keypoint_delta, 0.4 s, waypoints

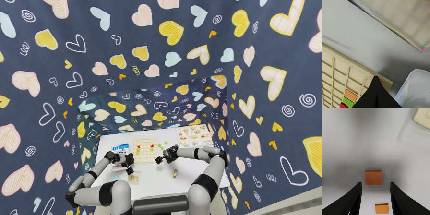R 47 1135 479, 0 100 0, -45 0 89, 38. L -238 1146 468, 35 92 17, -85 39 -35, 0. Camera 1164, -1 74 68, 100 1 0

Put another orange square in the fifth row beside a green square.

R501503498502499495499500503 L501502497493503498500500502
